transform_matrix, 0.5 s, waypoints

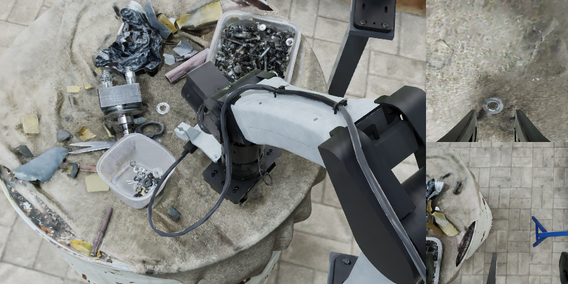R 278 -355 322, 49 0 -87, -1 -100 -1, 98. L 187 130 21, -4 2 -100, -51 -86 0, 31. Camera 177 428 792, 8 -43 -90, -98 -18 0
right matrix: 0.869 -0.010 0.494 0.278 -0.012 -1.000 0.001 -0.355 0.494 -0.007 -0.869 0.322; gripper: 0.098
left matrix: 0.860 -0.509 -0.036 0.187 -0.508 -0.861 0.022 0.130 -0.042 -0.001 -0.999 0.021; gripper: 0.031

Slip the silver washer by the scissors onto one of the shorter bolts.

right matrix: 0.869 -0.009 0.495 0.278 -0.012 -1.000 0.002 -0.354 0.495 -0.008 -0.869 0.322
left matrix: 0.861 -0.508 -0.026 0.190 -0.508 -0.861 0.018 0.130 -0.032 -0.002 -0.999 0.013; gripper: 0.032
